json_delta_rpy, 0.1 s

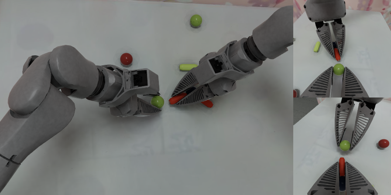R 466 -43 29, -18 50 -85, 94 34 0, 16. L 455 24 45, -1 -59 -81, -100 1 0, 33. Camera 285 132 799, 23 -11 -97, -8 -99 9

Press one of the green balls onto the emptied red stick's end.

{"right": {"grip": 0.00}, "left": {"position": {"x": -4.1, "y": -4.5, "z": -4.7}, "rotation": {"roll": 0.0, "pitch": 0.0, "yaw": -1.4}, "grip": 0.00}}
